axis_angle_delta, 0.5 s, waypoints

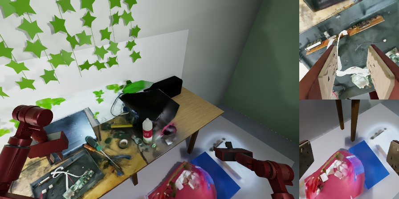R 586 -407 28, 73 0 -68, -1 -100 -1, 74. L 480 429 124, 0 0 -100, 34 -94 0, 28. Base. Camera 125 0 739, 79 0 -61, 0 -100 0

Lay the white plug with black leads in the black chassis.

right position: 0.0 0.0 0.0; rotation: -0.10 -0.99 -0.06 0.1
left position: -4.7 2.2 0.1; rotation: 0.00 0.00 1.00 49.6; gripper: 2.8
base: 0.0 0.0 0.0
